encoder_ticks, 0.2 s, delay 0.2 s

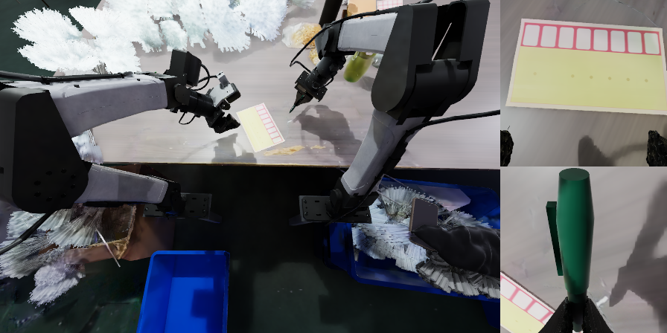R joints 6 114 84 -55 -19 37, 380 -153 57, 4 33 -94, -50 -81 -31, 9. L joints -14 80 44 -24 31 39, 284 82 99, 27 -62 -74, -90 -44 3, 84. Camera -78 -3 555, 37 4 -93, 3 -100 -3
2119,3346,2999,1425,1828,2467,9,1883,2962,2553,1779,2404,2495,84

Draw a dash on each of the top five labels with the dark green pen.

2119,3523,3205,1181,1860,2583,0,1883,2951,2542,1804,2424,2501,84
